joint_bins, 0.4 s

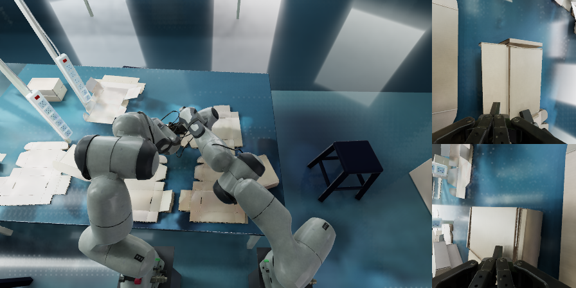R joints 47 75 -30 -51 96 127 -19, 697 273 66, 10 78 -62, 10 -62 -77, 0. L joints -20 22 16 -122 -145 179 45, 599 325 95, 61 2 -79, 79 3 61, 0. Camera -138 -7 1170, 56 0 -83, 1 -100 1

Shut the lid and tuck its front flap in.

128 128 128 128 128 128 128 0 128 128 128 128 128 128 128 1
